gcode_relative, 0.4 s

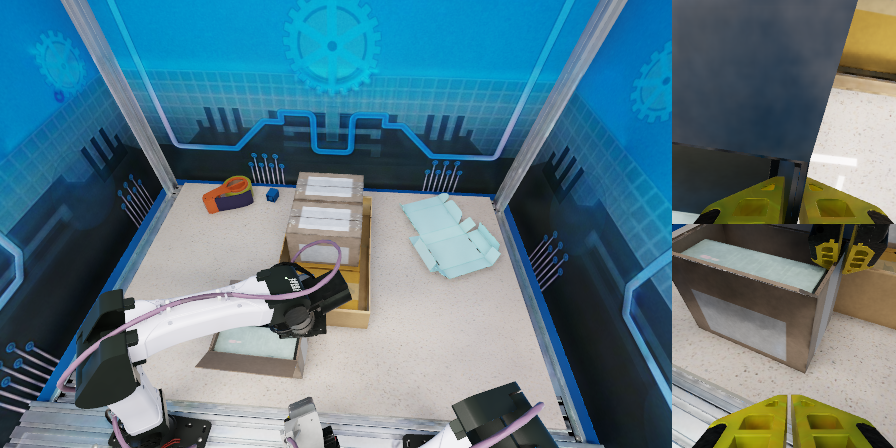R 31 5 136, 82 37 -43, 41 -91 0, 2. L 209 19 119, 26 1 -97, 12 -99 2, 6. Camera -83 -67 818, 65 4 -76, 6 -100 0

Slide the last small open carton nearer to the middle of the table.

T1 G91 G1 X0.0 Y0.0 Z0.0 A0.0 B0.0 C0.0 S0.9
T2 G91 G1 X-0.3 Y0.1 Z-0.1 A0.2 B0.0 C0.0 S5.9
